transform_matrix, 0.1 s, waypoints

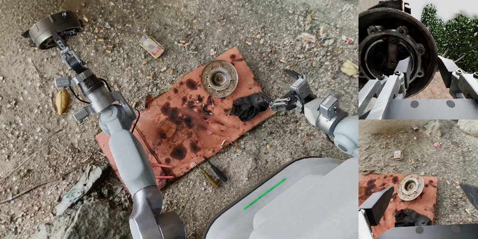R 308 -220 255, 82 10 -56, 12 -99 1, 101. L 759 230 370, 96 -3 27, -27 1 96, 40. Camera 281 149 1283, 9 -7 -99, -58 -81 0
right matrix: 0.558 0.125 0.821 0.308 0.079 -0.992 0.097 -0.220 0.826 0.011 -0.563 0.255; gripper: 0.101
left matrix: 0.028 -0.275 0.961 0.759 1.000 0.010 -0.026 0.230 -0.002 0.961 0.275 0.370; gripper: 0.040

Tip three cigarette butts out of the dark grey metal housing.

left matrix: 0.047 -0.202 0.978 0.758 0.999 0.004 -0.048 0.223 0.005 0.979 0.202 0.358; gripper: 0.000
